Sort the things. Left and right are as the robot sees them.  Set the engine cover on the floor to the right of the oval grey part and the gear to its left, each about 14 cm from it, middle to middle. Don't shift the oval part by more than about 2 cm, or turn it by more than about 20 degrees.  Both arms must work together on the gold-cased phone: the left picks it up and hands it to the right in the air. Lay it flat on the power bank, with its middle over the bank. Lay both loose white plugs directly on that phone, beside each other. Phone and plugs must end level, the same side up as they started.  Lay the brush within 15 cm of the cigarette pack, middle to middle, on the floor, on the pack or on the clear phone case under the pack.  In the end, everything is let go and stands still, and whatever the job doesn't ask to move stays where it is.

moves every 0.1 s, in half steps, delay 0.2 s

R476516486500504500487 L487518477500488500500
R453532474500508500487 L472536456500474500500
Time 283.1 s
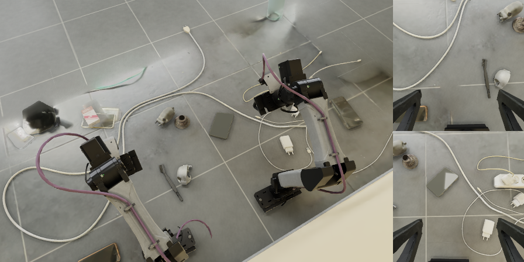C562 R564695384474587543588503546090 L435698321481589541590500543090

R414556452498516501492 L451566418500454500500
R394564440501526502500 L435578396500438503500
R384570437504536502500 L426588385501428504500
R386572446505546503500 L422592386502424506500
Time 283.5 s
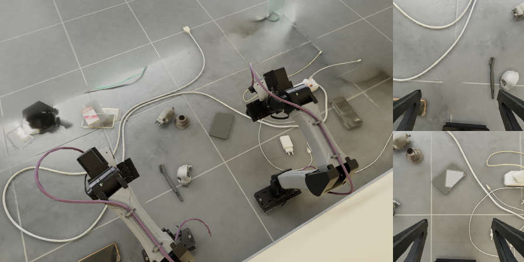C562 R554702377475588539587503548077 L431707312477590536583499556090

R387572453508554504500 L426596387505420509500
R385576457508556504500 L429600388505416512500
R382580454508556504500 L440602389505408519500
R384580453508554506500 L446604387505402525500
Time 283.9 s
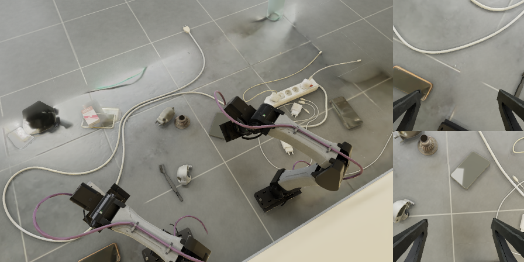C562 R532715363480590540591501541077 L422725292465591521552500585090

R383578451508552506500 L456604383503394532500
R376570449509548508500 L461602377500388538500
R367562448510546510500 L467602387496392537500
R369564444510544510500 L471600395495398532500
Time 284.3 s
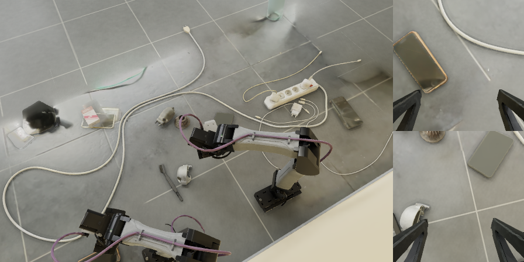C562 R508734351492590542597498523077 L418750271455589497500504600090

R384572447508540506500 L466574430499428527500
R403580451507538502500 L467556457501454520500
R449572472507528499500 L464518481502476522500
R484562490507520496500 L467492491502488522500
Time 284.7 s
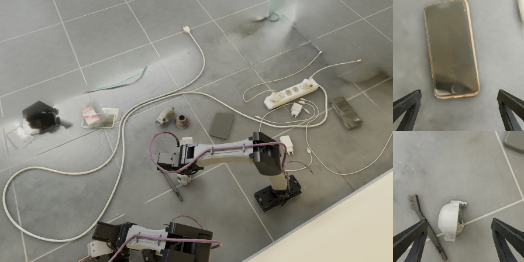C562 R487745342493590544600503509077 L419767260456587477464507593090

R511532504509514495500 L476486493500492516500
R512514508509508495500 L491492492499494508500
R515510509509506492500 L498498491498494504500
R518510509508504491500 L501498492497494503500
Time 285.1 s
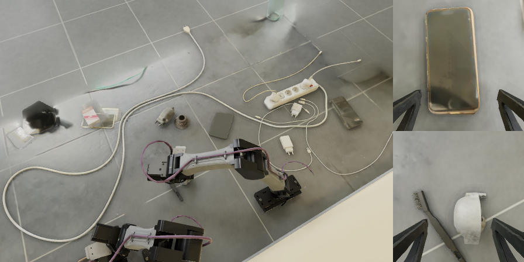C562 R480754338495590544600506499077 L414768259451584476459502591090

R519510508508502491500 L504500492
R519510508507502489500 L502500493
R518510506507500489500 L502500496
R515508503505500491500
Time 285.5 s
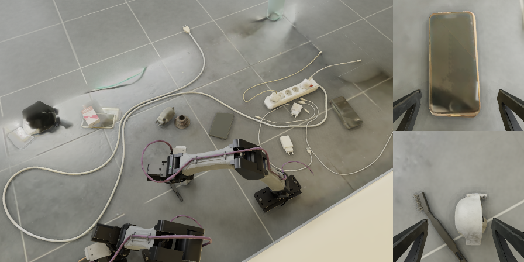C562 R480754339496589545600506498077 L414767258450583474456503590090

R511502501502500493500
R507498499
R504498499
hold
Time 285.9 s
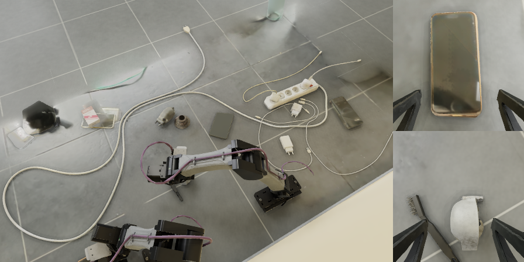C562 R482755339499588547600503498077 L414767258451583473456503590090

hold
hold
hold
R500502490 L499502496502498499500
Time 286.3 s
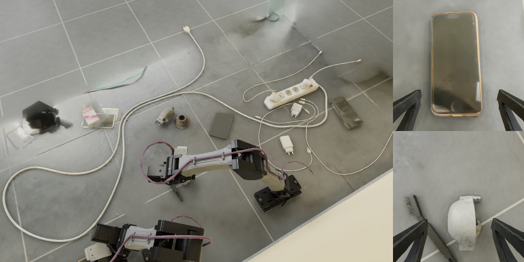C562 R482755339500588547600501498077 L414767258451583473456503590090

R505504481 L497502490502494499500
R503514482 L496508493
R505522488 L496512498
R500532497 L494516502
R497540503 L495518504
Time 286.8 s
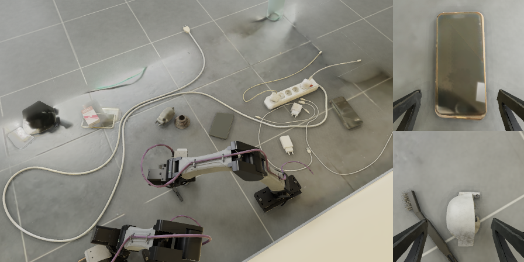C562 R483756337500588547600500499077 L415768256452583472454503588090

R494548502 L498522504
R494552502 L498524504
R491544502 L495520504
R491536502499500506500 L495516504
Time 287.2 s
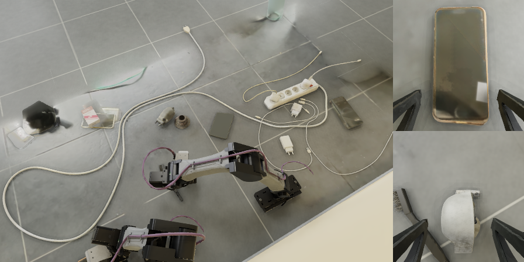C562 R484763337501588547600499498077 L415771256453583471453504588090

R488522502501500507500 L494508505
R491512502 L495504504
R491508502 L498504504
R494506502 L500504503
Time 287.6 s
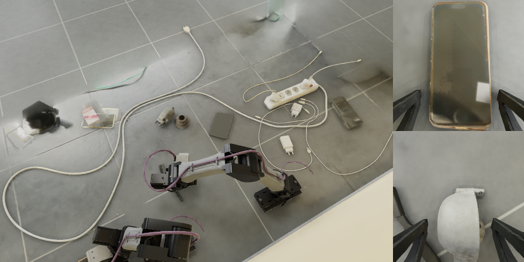C562 R484766337500588547600500498077 L414772256452583472453503588090

R496506501 L503506503
R497506503 L503506503
R498504501 L503504503
hold
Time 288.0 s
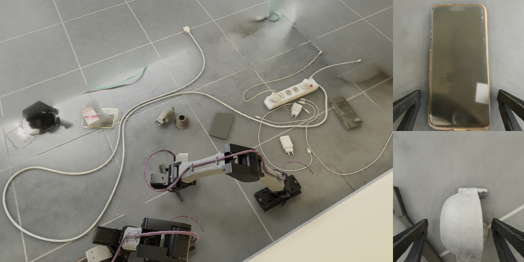C562 R483767337499588547600501498077 L414773256451583472453503588090

hold
hold
hold
hold
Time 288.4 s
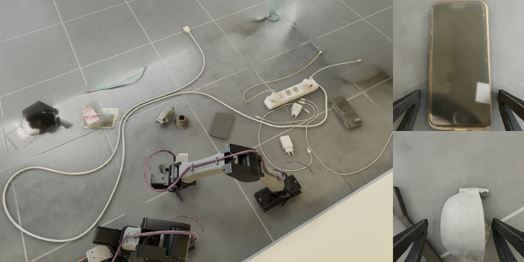C562 R483767337499588547600502498077 L414773256452583472453503588090

R501500502499500498460 L498500501500500500460
R501500502499500498460 L500500500500500500460
R501500502499500498460 L500500500500500500460
R500500500499500498460 L500500500500500500460
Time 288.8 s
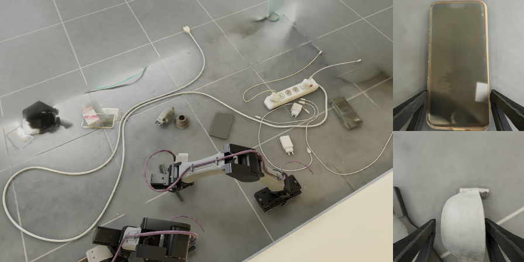C562 R483767337499588547600502498044 L414773256452583472453502588072

R500500500499500498460 L500500500500500500460
R500500500499500498460
R500472500 L500470500
R500444500 L500442503498502501490
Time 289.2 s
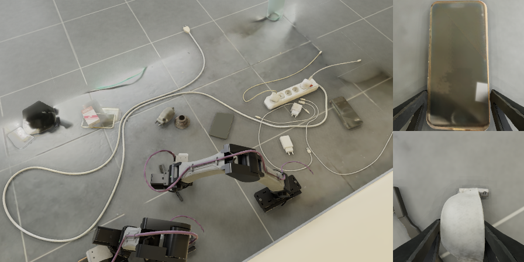C562 R483767337499588547600502498043 L414773256452583472453502588072

R501400517500494500490 L500414544500522500490
R500360538500488503490 L492394584500542503490
R504368587499472506490 L497416632500568497490
R507380631499458508490 L509448650498578491490
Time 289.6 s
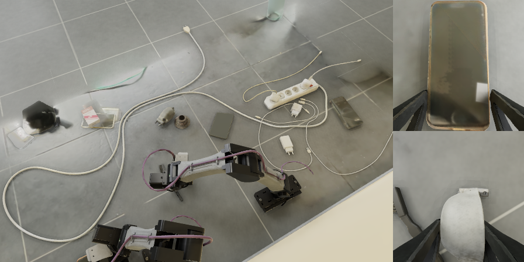C562 R484764337502588547600499500043 L415766260450583475459502591072

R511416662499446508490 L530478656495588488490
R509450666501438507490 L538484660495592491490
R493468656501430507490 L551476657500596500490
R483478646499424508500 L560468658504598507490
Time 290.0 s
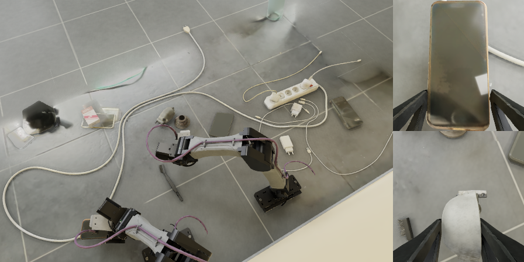C562 R490750363495589546599498514004 L420760286451587501507503600072

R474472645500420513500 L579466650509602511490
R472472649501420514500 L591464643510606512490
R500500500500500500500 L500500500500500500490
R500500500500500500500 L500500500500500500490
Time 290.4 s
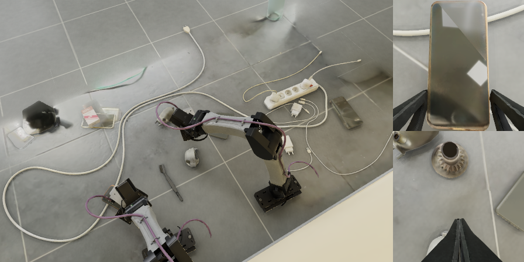C562 R495751388485591539591497541000 L435760307460588525558503581072

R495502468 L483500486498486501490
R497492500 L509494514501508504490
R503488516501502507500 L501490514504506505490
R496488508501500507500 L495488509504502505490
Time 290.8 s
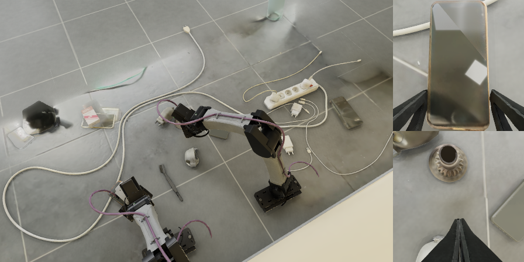C562 R496752387488591539591494541000 L435762306462590523557503582072

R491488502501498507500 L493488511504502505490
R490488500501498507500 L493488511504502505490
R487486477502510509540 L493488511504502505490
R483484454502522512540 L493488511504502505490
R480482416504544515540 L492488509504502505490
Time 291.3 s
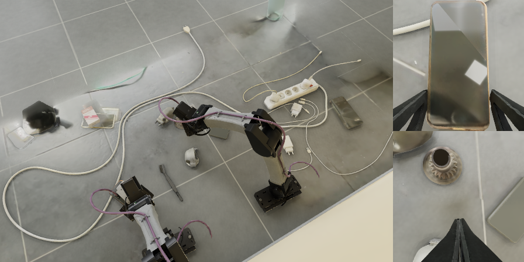C562 R496752388489591539592494539008 L436762306462590523558504582072

R478476381507562518537 L492488509504500505490
R483480375510572518528 L492490509504500505490
R493486384512580518510 L494490508
R507500432511566514500 L492492506
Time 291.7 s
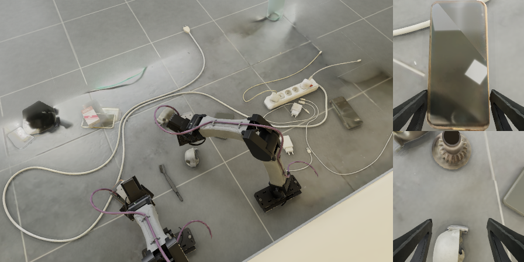C562 R491753374491591540597499525071 L436762306462590523558503581072

R511514476510550510500 L494492505
R510514502509532505500 L495494504
R511512514508522501500
R510506510507514499500
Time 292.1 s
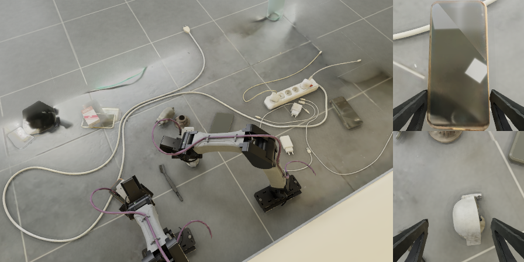C562 R489754360496589545600505499076 L435760307461589525558503581072

R509504508506510498500
R509504508506506498500
R509504508505506496500
R508504506505504496500
